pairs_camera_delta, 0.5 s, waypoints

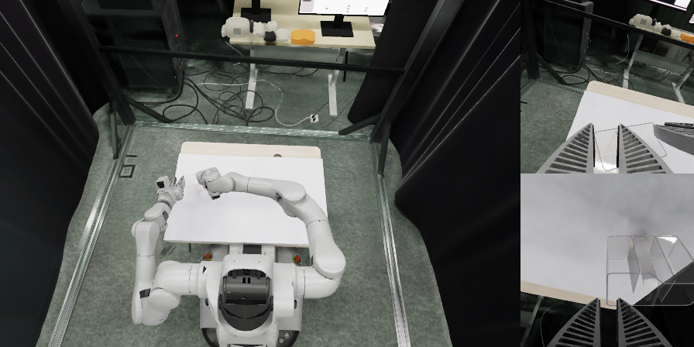R -276 -3 1573, -28 -15 95, -92 33 -22, 20. L -388 27 1515, 3 -44 90, 98 -16 -12, 30. Camera 1470, 2 -51 -86

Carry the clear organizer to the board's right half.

R: position x=+1 y=+1 z=+1 rotation rx=-0.3 ry=+0.0 rz=-0.8 grip=+1 | L: position x=+3 y=+1 z=+11 rotation rx=+0.1 ry=-0.5 rz=-1.7 grip=+1
